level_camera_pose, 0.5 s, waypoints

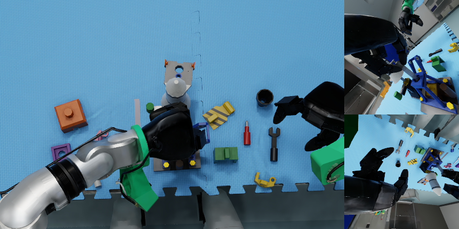R 221 850 223, -33 93 -18, -77 -16 61, 61, tips -5 47 136, -8 117 134, -43 38 56. L 11 884 238, 9 78 62, -99 2 13, 9, tips 11 -80 129, 11 -91 130, -37 -38 67. Camera 1040, 0 96 29, 100 0 0
R555713306467593482423484561061t500500500i500500500m500500500 L503721309509578562401502513009t500500500i500500500m500500500

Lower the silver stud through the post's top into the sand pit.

R555713306467593483423484562060t500499500i500502500 L503727310509577563401502513000
